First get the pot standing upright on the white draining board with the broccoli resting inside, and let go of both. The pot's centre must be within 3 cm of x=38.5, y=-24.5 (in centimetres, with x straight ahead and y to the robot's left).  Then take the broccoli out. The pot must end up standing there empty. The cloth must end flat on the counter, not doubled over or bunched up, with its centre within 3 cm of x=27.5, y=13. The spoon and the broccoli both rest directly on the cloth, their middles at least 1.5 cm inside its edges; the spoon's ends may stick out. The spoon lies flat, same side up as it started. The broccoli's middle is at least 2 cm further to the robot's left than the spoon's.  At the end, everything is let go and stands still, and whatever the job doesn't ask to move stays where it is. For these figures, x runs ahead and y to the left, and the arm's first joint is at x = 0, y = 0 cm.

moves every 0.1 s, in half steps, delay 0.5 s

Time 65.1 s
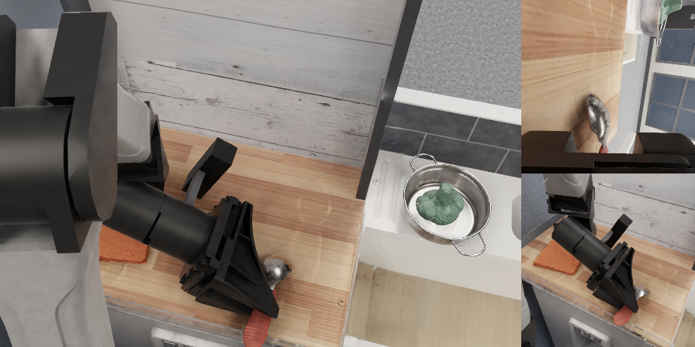C555 R504646306586545477545411492010

R493456509505502520496
R473450515505500541496
R455454519503498559496
R435480526503494580496
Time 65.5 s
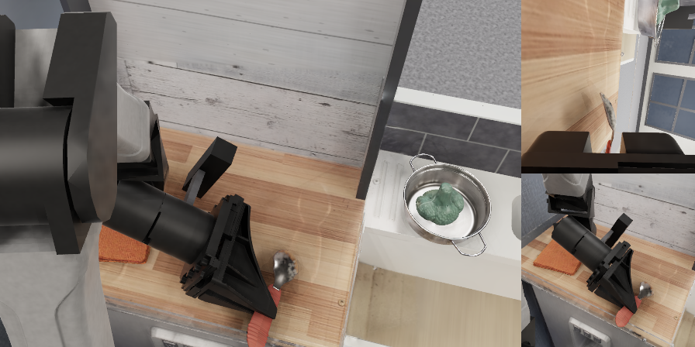C555 R504646306586545477544411492003

R422500526503492594496
R413508530507492602496
R405508536513490603496
R403500544520490599496
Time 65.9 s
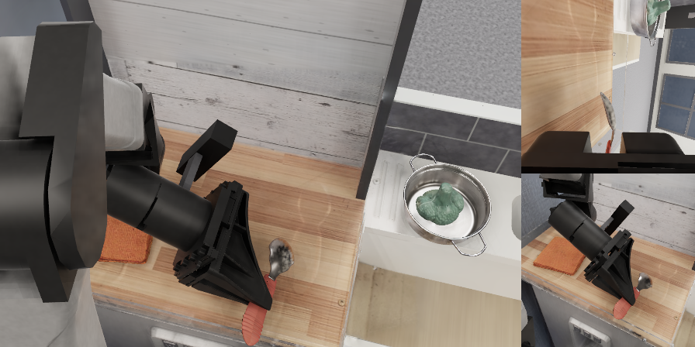C555 R501639308579558480556418485003

R404492548525492596496
R410486556528492593496
R415482562533492590496
R417480562536492589496
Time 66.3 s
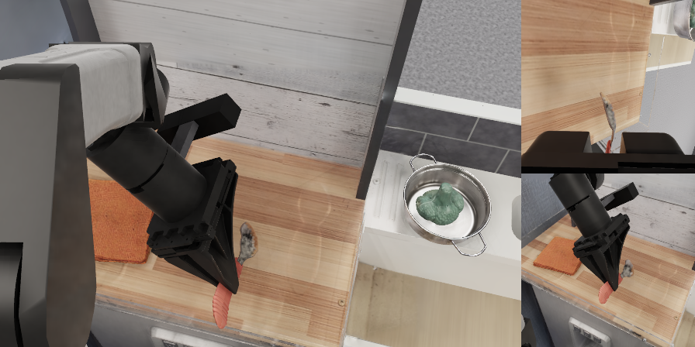C555 R492638310552584484582446481003

R420478565538492587496
R426476573543492584496
R431478578546494583497
R436482576546494583497
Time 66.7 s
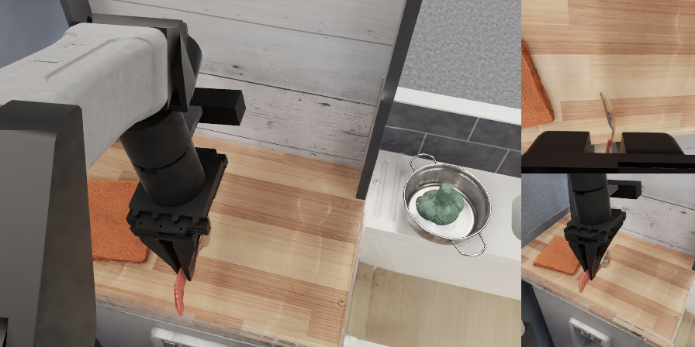C555 R480637314511599493596488476003

R439490570544492583497
R446500562542494582497
R452506553540494581497
R462522556531498562497
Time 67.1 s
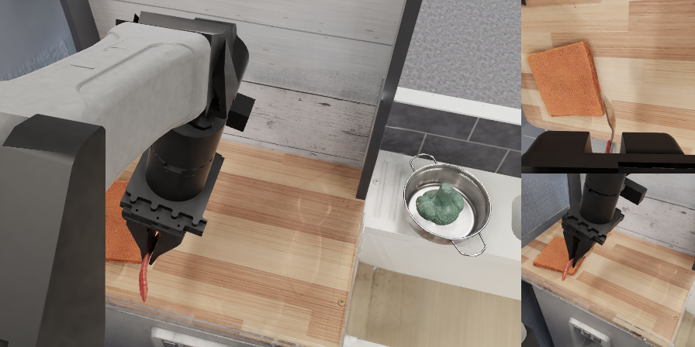C555 R469634320466594508590535475003

R470538564523500544497
R485550562517500521497
R498556560512500508497
R500550537504500501497
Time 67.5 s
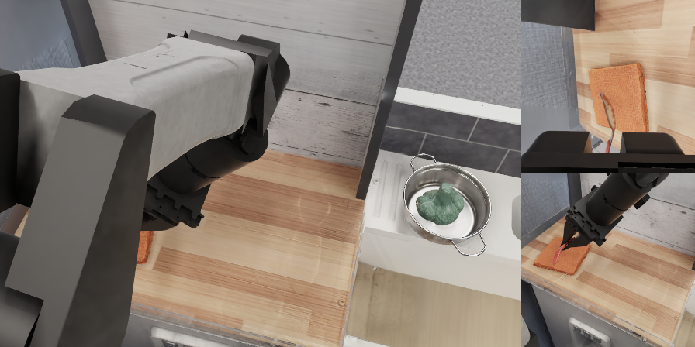C555 R461633327433571521569570482003

R500540521496498499497
R502528517
R504522516
R505516518
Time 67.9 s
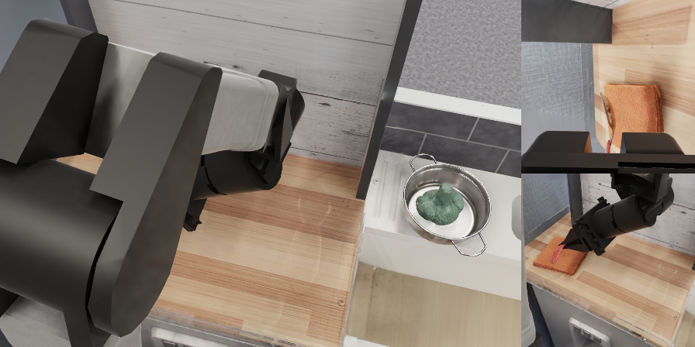C555 R459639333423558526556581485003

R505514518
R505514518
R505514518
R506514516
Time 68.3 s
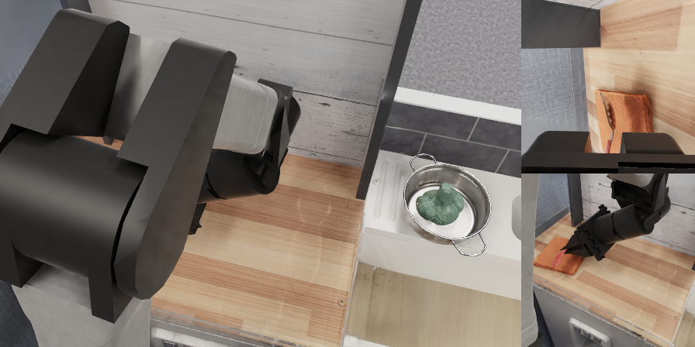C555 R458642333422558524556581483003

R505510512
R504506507
R503502505
hold
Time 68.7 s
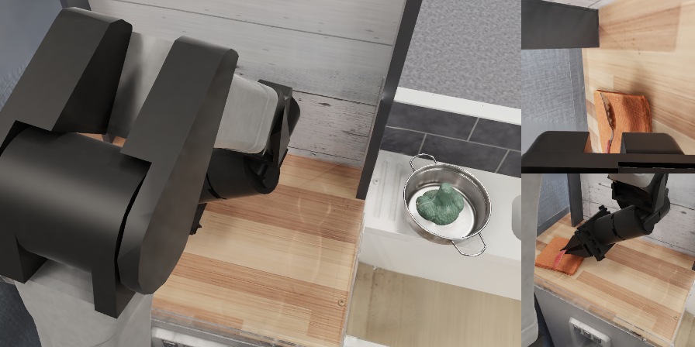C555 R458643334422558524556581483003

hold
hold
hold
hold
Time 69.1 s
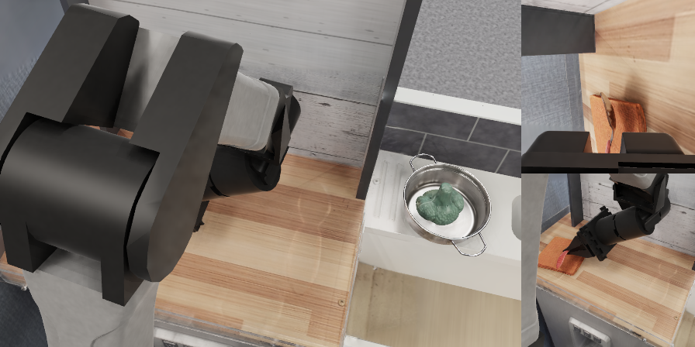C555 R459644335423559524557581483003

R501504496495500486497
R502510492489500472497
R503508490486498459497
R504500493489498451497
R507498496492498452497
R507498498495498457497
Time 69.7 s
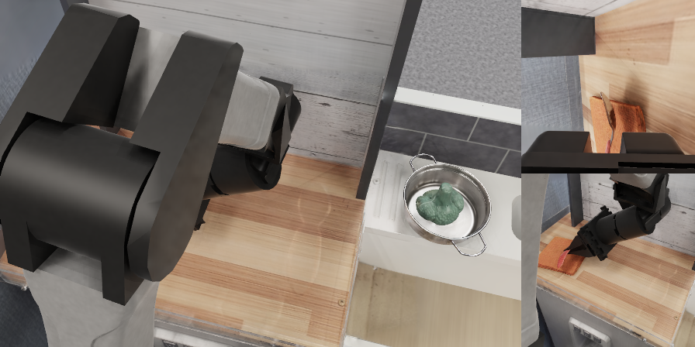C555 R459645335423560524557580484003

R506498500497500472497
R505496504500500484497
R507494506503500490497
R506494508504500495497
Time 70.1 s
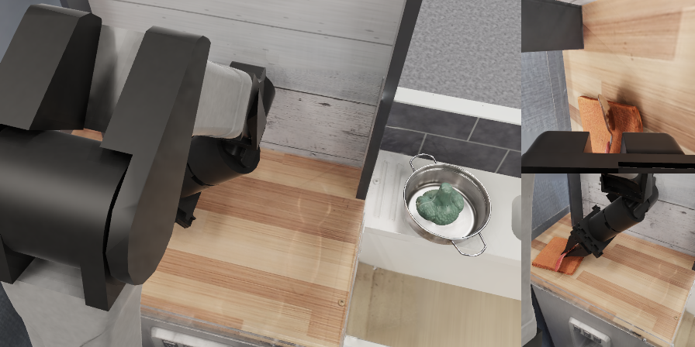C555 R457647334433573517570569482003

R505494504
R504494501
R502494501
R502494501
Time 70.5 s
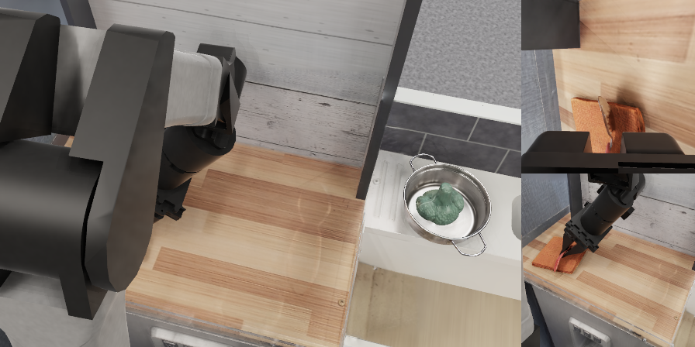C555 R456647335442580514578560483003

R502494501
R502494501
R502494501
R502494501
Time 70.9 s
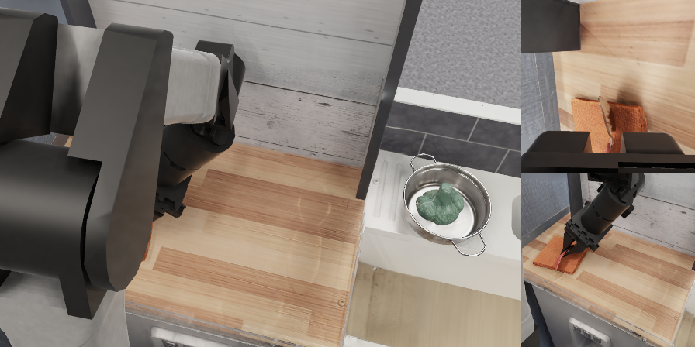C555 R457647335443581514579559483003

R502494501
R502494501
R502494501
R502494501
R500496500
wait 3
R499498498499500502517
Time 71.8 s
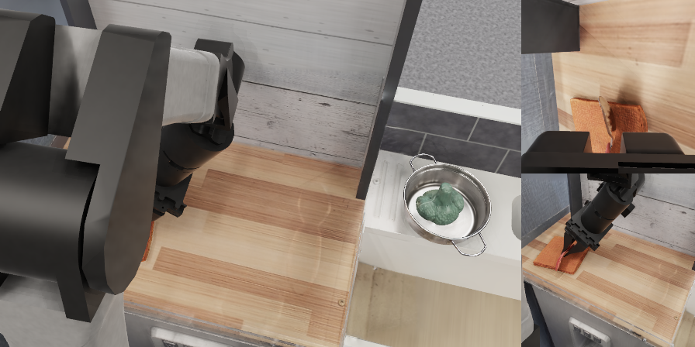C555 R457647335444582515580558483003

R499498498499500502517
R499498498499500502515
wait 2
R499502498
R499502498
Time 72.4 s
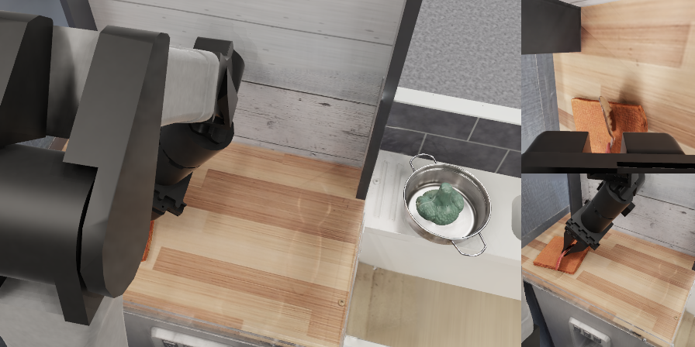C555 R457647336444581516580558484021

R499502498
hold
hold
hold
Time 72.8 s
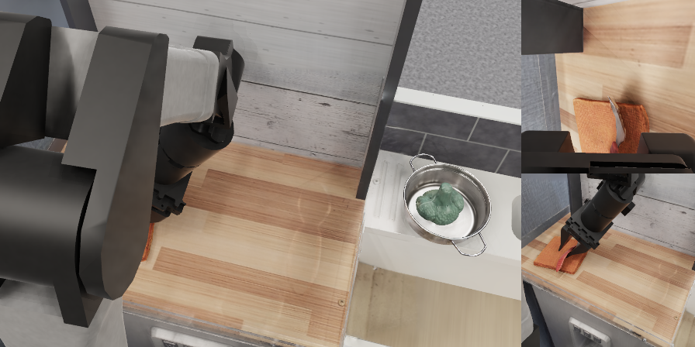C555 R457647336444581516580558484019

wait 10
R503498490498498501507
R509494484498498501507
R513488477498496501509
R520484472496496501505
R529476471
R533468472
R532454474500496500500
R530444475
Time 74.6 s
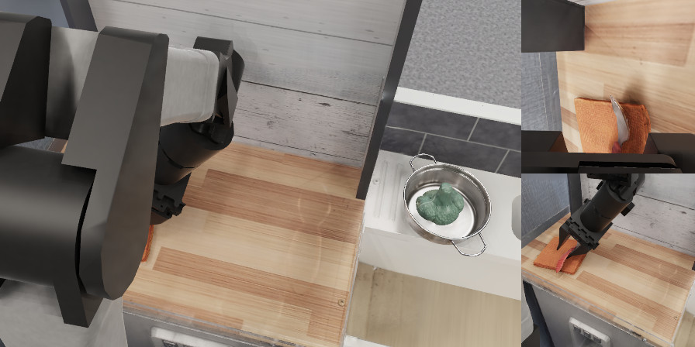C555 R457646335443581515579559484027

R534436476505496497506
R538434475505496497506
R558446485508504477505
R576460496513510460500
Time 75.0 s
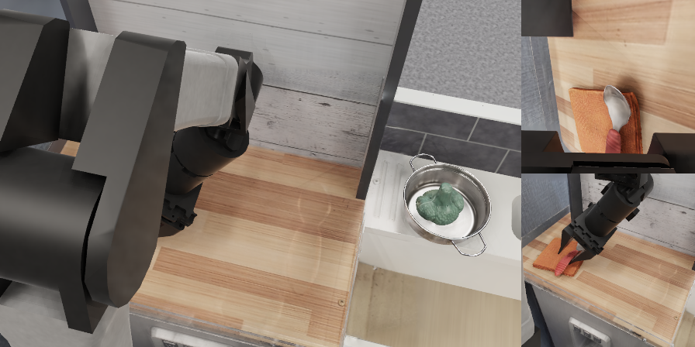C555 R460645330442581511578559481029

R599472509517518436500
R617478518522526421500
R623480519523532417505
R627482522525534416505
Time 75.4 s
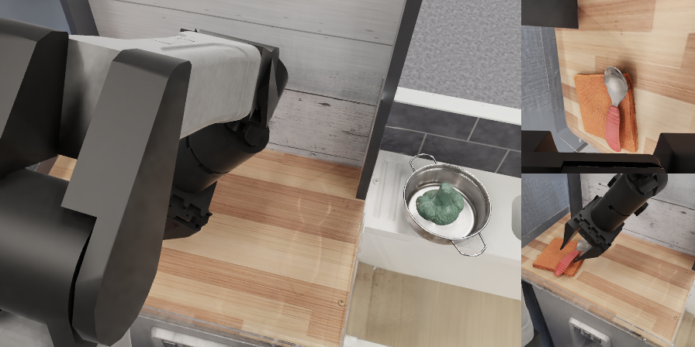C555 R465638327442580512578559481035

R632482518523538415500
R638478519524540413500
R589486508518528441500
R540492499512512470500
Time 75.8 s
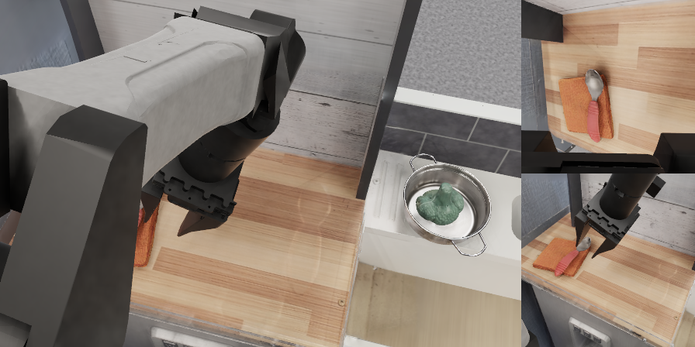C555 R476633327464591522590540481036

R513496497508506488500
R509498498506504493500
R510498503506504493500
R510496503507504491500
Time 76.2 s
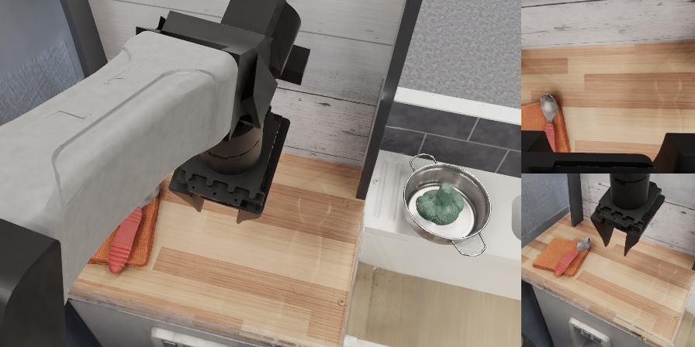C555 R491630329502594534596508472039

R509494505507504491500
R512494503507504491500
R509494505506504493500
R507496504504504495500
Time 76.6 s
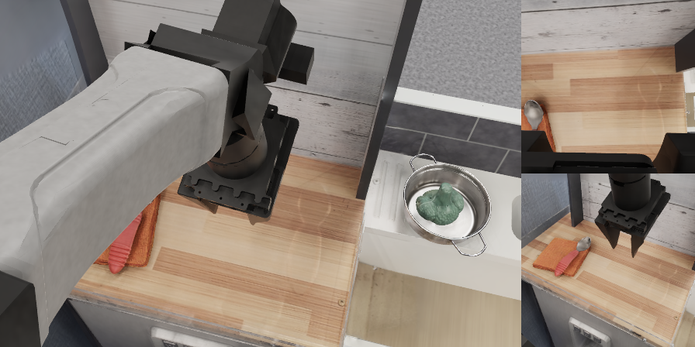C555 R494630328509593536595503469039

R503500503
hold
hold
hold
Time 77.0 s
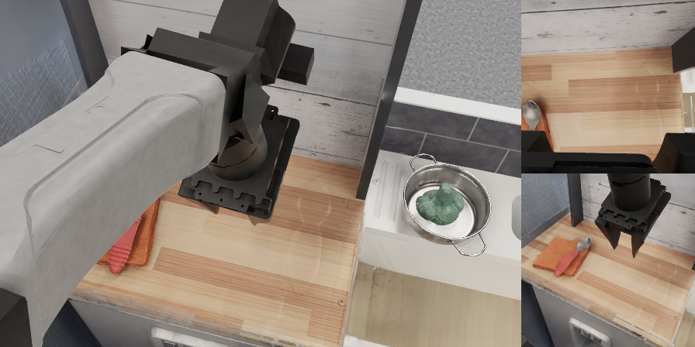C555 R494630328511592537595502469039

hold
hold
R518500495502490501500
R539498492504482499500
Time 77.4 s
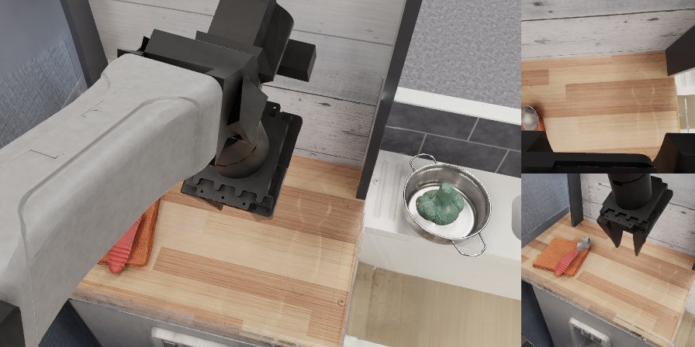C555 R495629329513591538595500467039

R577494486509476498500
R604490483514472495500
R624486480518472497500
R633484483518472495500
R642482487520476495500
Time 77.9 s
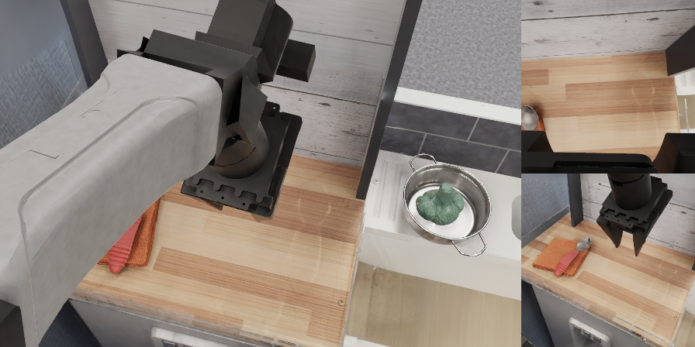C555 R497630328513591538595499468039

R647478493520480495500
R653480511521490493500
R654484528520498495500
R628498570516512496500
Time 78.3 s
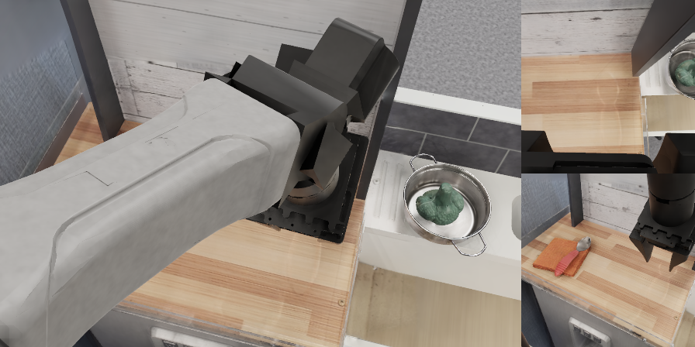C555 R513629321514590542595500470039

R605506601511524497500
R559510603506512500500
R528512593502500501500
R514506554
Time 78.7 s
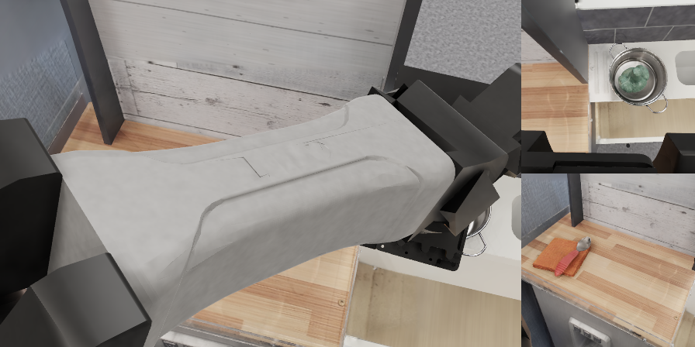C555 R537628317515587547595500469039

R516504525
R518500509
R519500505
R519500507
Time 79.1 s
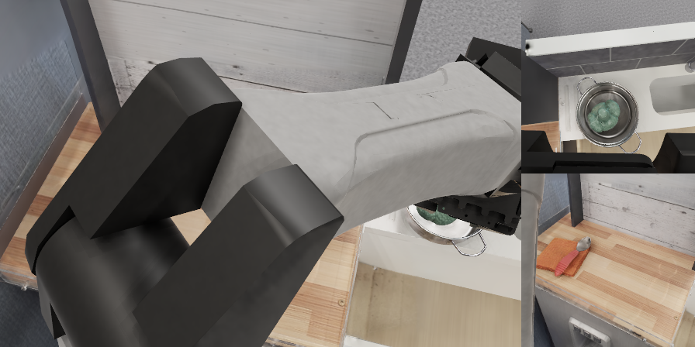C555 R551631330519585549593501463039

R519500507
R515502504
R508502500
R505502497
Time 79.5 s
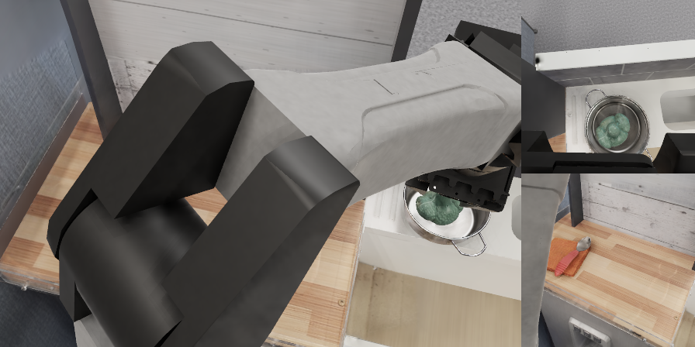C555 R550631334517585550594502465039

R503500497
hold
hold
hold
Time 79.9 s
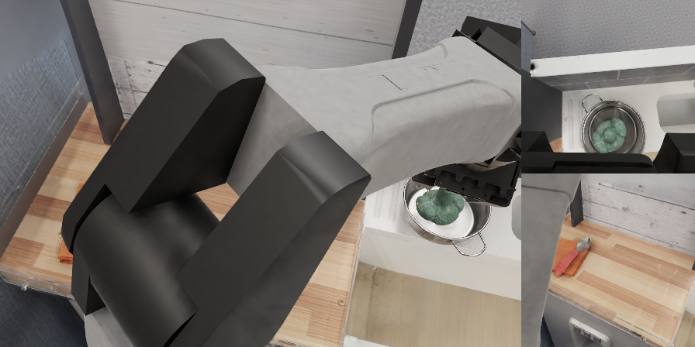C555 R551631336518585550594501465039

hold
hold
hold
hold
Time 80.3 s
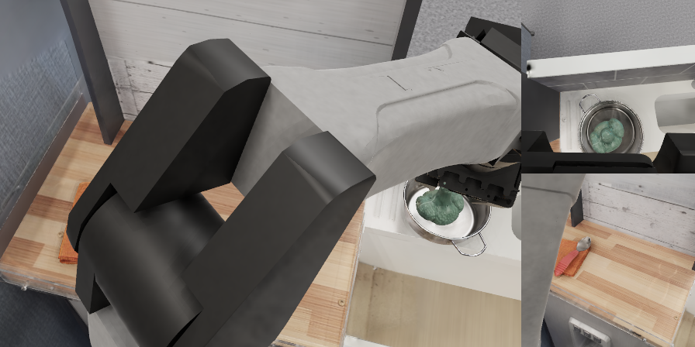C555 R552631335518585550593501464039

R508514517501500498500
R518526534504502495500
R517536542504502495500
R517538544505502495500
R513526543506498493500
R512518541506498493500
R507512529505496495500
R499510520502496499500
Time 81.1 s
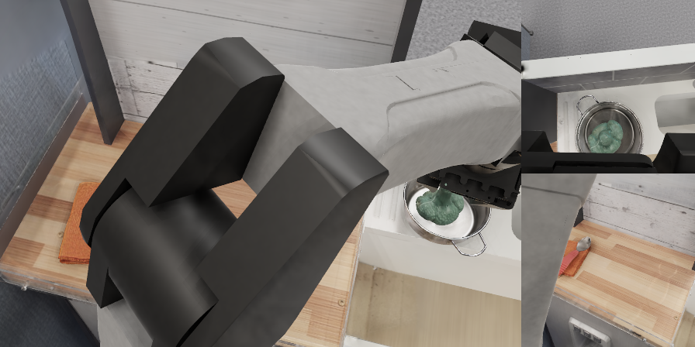C555 R553634336518585549593501463039

R498504516
R498500514
R500498515503496497500
R500498515503496497500
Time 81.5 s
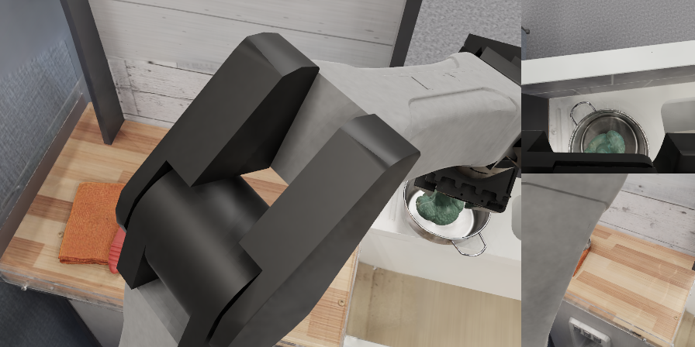C555 R554640339518586548593502462039

R500498515503496497500
R498498514503496497500
R500498515
R501498513
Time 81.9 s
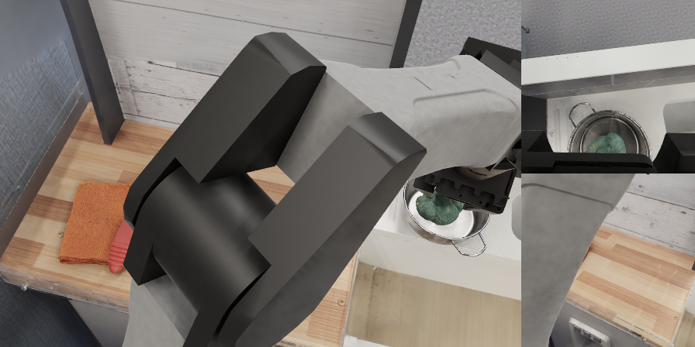C555 R554641339517586548593502462039

R502498509
R503498505
hold
hold
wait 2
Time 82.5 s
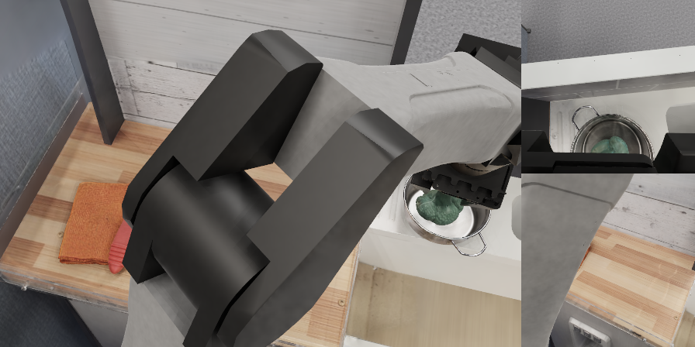C555 R554641341517586549593502464039

R501500498500500500460
R498500499500500500460
R498500499500500500474
R499500498500500500486
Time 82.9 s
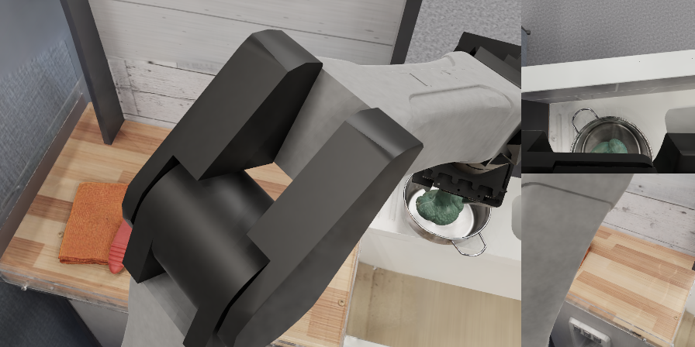C555 R554641341518585549593501464039

R499500498500500500486
R499500498500500500486
R497466497
R495430495502500499490
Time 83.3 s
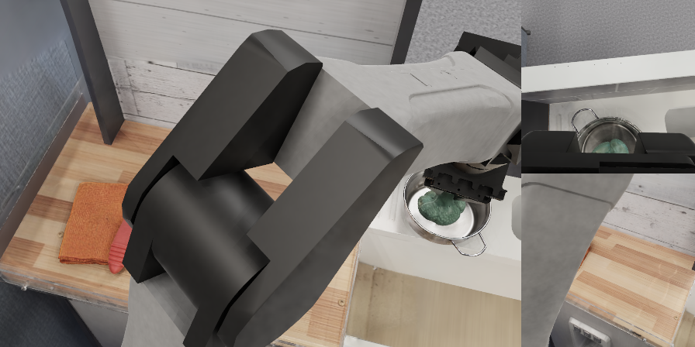C555 R554641341518585549593501464014

R483396479498498501490
R469372460494498507490
R461390415496492505490
R459420377500484500490
R439466353502486501490
R419504349500488500490
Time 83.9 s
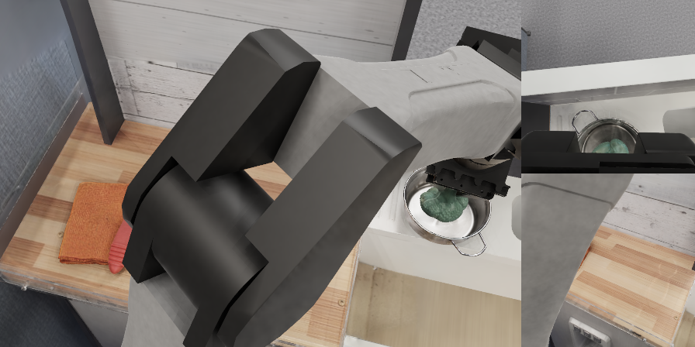C555 R555638342518585549593501464014

R370520406496490505490
R349510463499490504490
R338494509504494501490
R340492522504502501490
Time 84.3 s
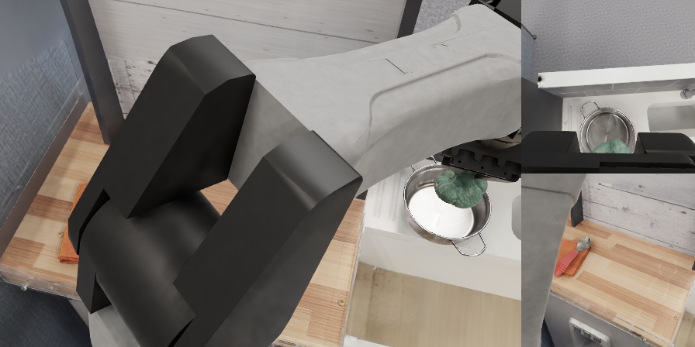C555 R554623333520583552594499466014

R349496523502512501490
R355502520499518502490
R361506524500526500490
R364506527502532499490
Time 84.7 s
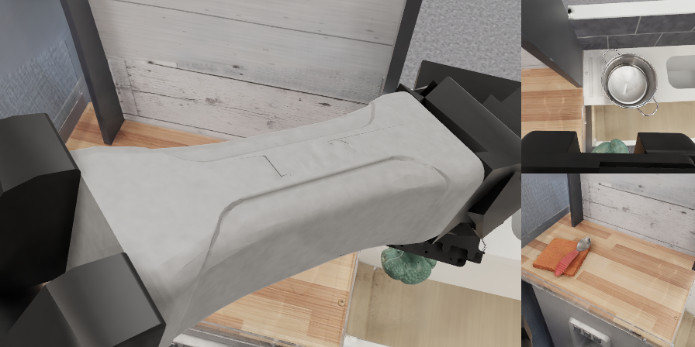C555 R534626317514586550596501471014

R367506532506532500490
R370504537508532500490
R371504539508526500490
R368506543508522500490
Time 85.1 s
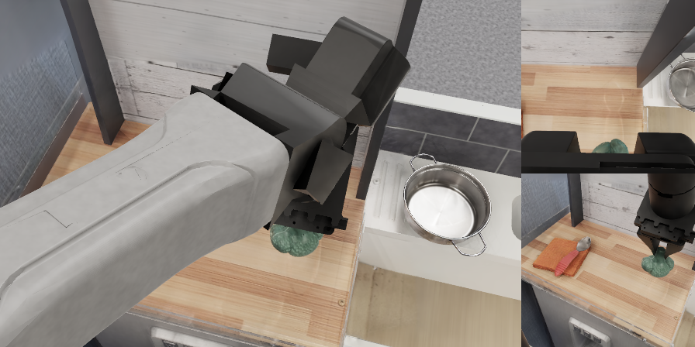C555 R503625325511585551597502477014

R369516547508514500490
R371516556510506501490
R403516567521500506490
R432520575529496508490
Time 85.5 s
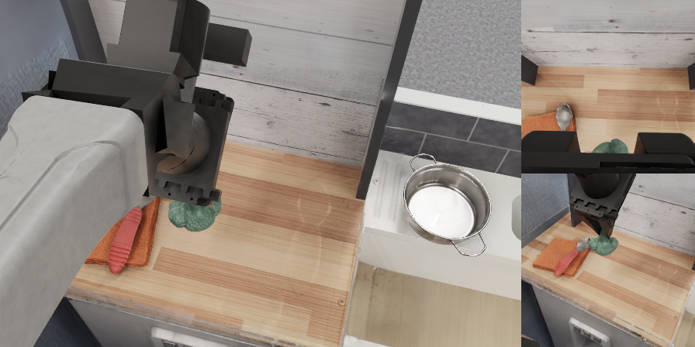C555 R480625332512584552597501476014

R475532530512494503490
R499552481489490495490
R511550460482492491490
R511540461483492493490
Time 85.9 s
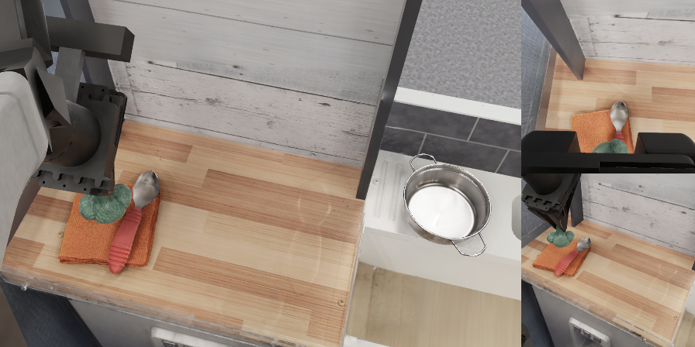C555 R455630337509585552598500482014

R507526469487494494490
R505522472488494497490
R505522472488496497490
R505522472488496497490
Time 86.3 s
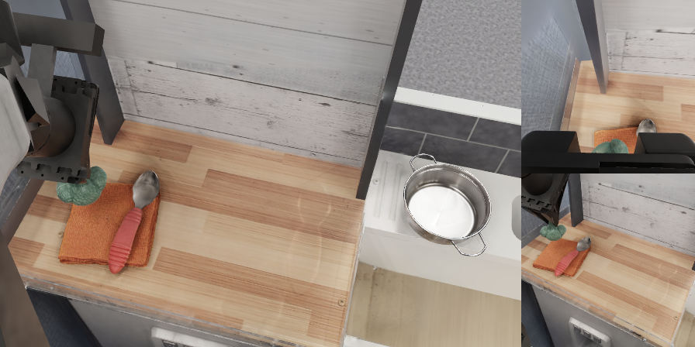C555 R450633343506582557599503485014

R505520474490496497490
R503514480492498498490
R502508486494498498490
R500500494
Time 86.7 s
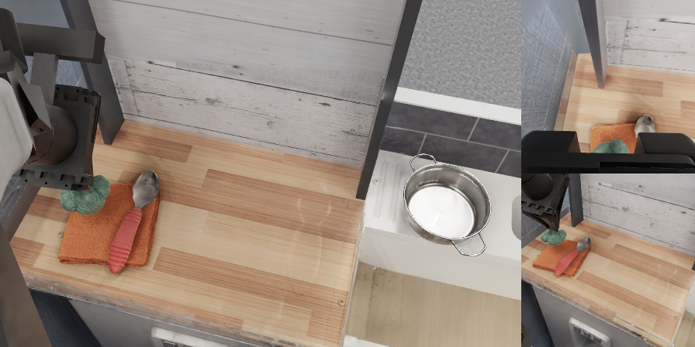C555 R450635342507583556599502486014

hold
hold
hold
hold
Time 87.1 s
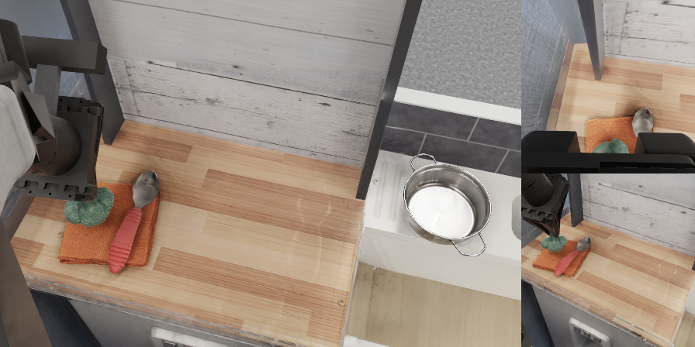C555 R451637339507584553599500487014

R499496502
R499496504
R499496504
R499496502
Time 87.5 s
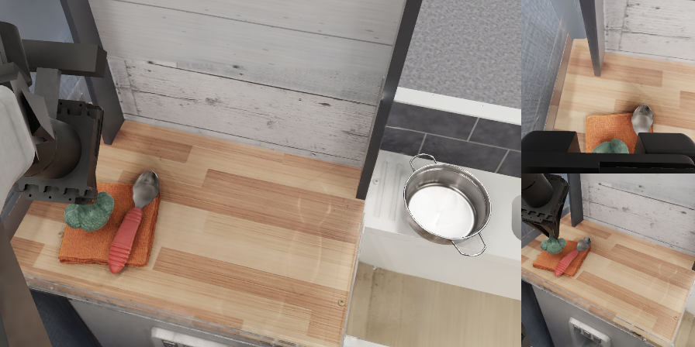C555 R451638338507585552599499488014

R499496502
R499498502
R499498502501500502534
R499496504502500501534
R499498502502502501531
R501498502502502501509
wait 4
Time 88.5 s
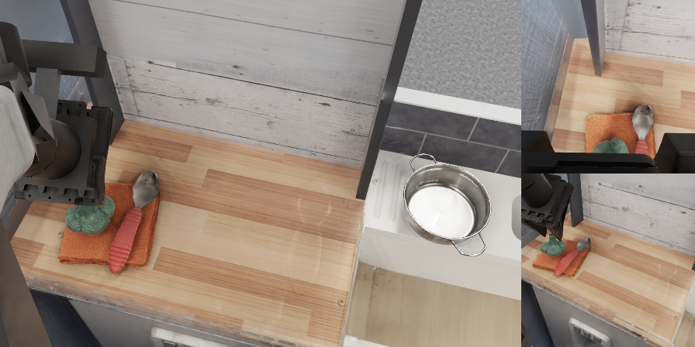C555 R451638338507585552599499488044

hold
R501468496
R501438490504500501500
R509418444492504498515
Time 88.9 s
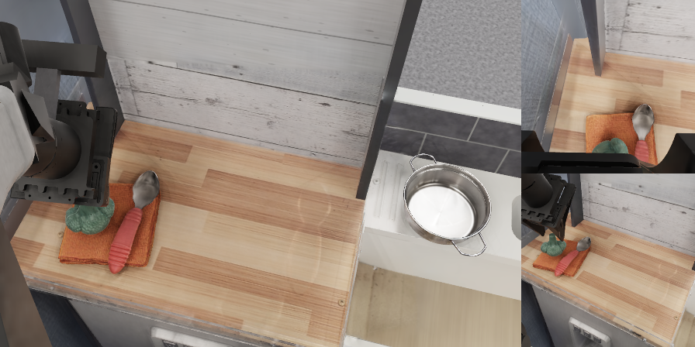C555 R451638338507585552599499488047

R516408405483508493515
R501420421490504497518
R492436452501502498509
R497466481502502499507
R504480495
R508486500501506496500
R508486502501506496500
